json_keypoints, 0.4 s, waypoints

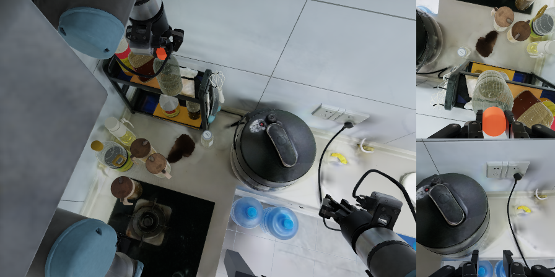R 373 -370 427, 48 -1 -88, -2 -100 0, 35. L 628 163 518, 15 2 -99, -17 99 0, 31. Camera 268 -62 1020, 30 8 -95, 26 -97 0
{"right": {"points": [315.5, -369.1, 532.5, 373.5, -342.6, 427.2, 372.4, -397.9, 427.1]}, "left": {"points": [610.2, 160.2, 636.5, 624.0, 188.0, 517.8, 632.5, 137.8, 517.9]}}

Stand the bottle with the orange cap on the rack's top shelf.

{"right": {"points": [315.6, -369.1, 532.5, 373.6, -342.4, 427.2, 372.5, -398.0, 427.1]}, "left": {"points": [637.8, 191.8, 628.6, 653.6, 205.2, 509.9, 657.9, 185.6, 510.0]}}
